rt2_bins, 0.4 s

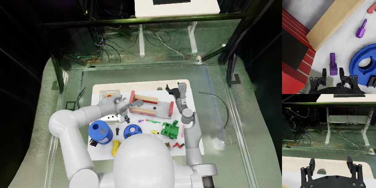R 565 -222 224, 95 13 -27, 14 -99 1, 70. L 410 117 52, 1 1 -100, -85 -52 -1, 30. Camera 30 4 1229, 43 -1 -90, -6 -100 -2

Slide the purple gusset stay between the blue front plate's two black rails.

0 128 128 128 128 128 128 0 127 128 120 128 129 128 150
